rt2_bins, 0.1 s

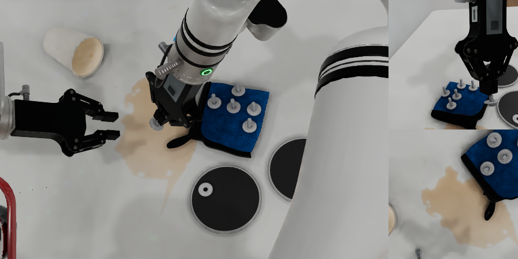R 361 -45 135, -1 42 -91, -76 -60 -26, 3. L 359 36 115, 18 -76 -62, -98 -14 -11, 20. Camera -16 -213 871, 43 15 -89, 3 -99 -15

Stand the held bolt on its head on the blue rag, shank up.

0 130 125 126 125 126 130 255 132 133 127 132 124 125 173
